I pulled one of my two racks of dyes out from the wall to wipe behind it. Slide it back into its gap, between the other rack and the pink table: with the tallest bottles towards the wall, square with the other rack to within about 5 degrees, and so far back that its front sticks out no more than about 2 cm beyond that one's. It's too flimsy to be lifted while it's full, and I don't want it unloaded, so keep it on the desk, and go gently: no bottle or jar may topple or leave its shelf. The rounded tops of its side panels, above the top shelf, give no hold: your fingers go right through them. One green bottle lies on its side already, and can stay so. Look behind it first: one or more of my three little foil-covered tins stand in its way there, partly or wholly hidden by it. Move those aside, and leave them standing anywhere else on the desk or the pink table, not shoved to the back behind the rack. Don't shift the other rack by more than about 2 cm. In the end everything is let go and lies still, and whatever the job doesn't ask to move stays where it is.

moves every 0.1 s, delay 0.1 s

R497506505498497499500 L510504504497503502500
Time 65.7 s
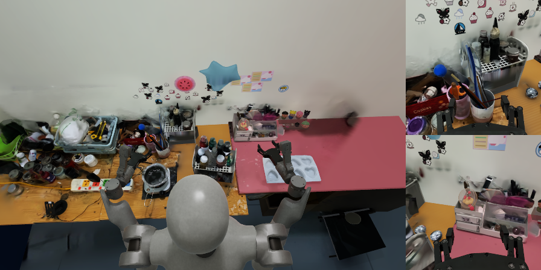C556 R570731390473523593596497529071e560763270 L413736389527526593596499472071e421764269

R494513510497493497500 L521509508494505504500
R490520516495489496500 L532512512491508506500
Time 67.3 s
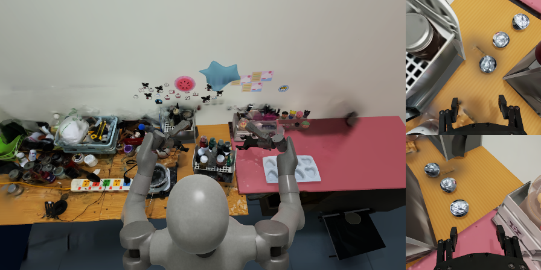C556 R540774418432563538548498588061e584739312 L465770411542585533566497425061e412739320

R455519505496492497500 L521523515490510509500
R466513504497494498500 L518516512492508505500
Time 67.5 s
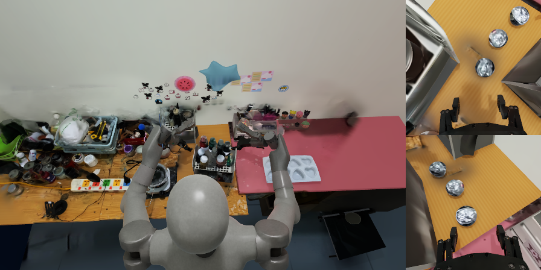C556 R531778419432566532542499591061e580738317 L469775414539589523560495420059e415733327

R476509503498495499500e493491513 L513511508494505504500
R489504502e501492507 L505505505498502502500
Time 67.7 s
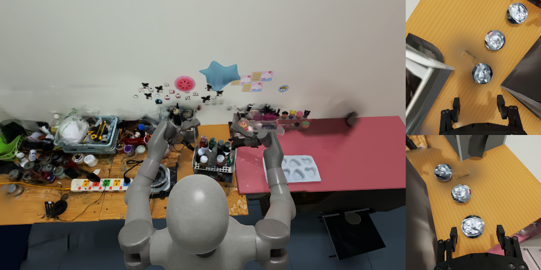C556 R525780419431566529539501592061e577737319 L472778416537591517558492419059e420729331

R499502501 L503500502e499493504
R502500501 Le495495502
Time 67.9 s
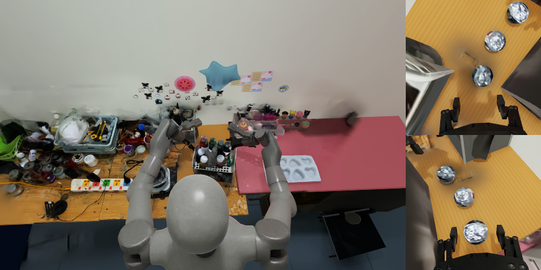C556 R524780419431567528538500592061e577736320 L474778416538591517557492418059e420727332

L497500501
hold
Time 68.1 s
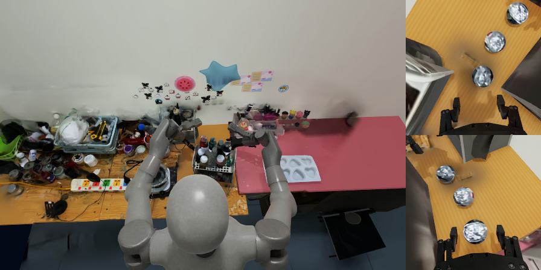C556 R524780419431567528538501592061e577735320 L473778416537591517557493418059e420727332

hold
hold
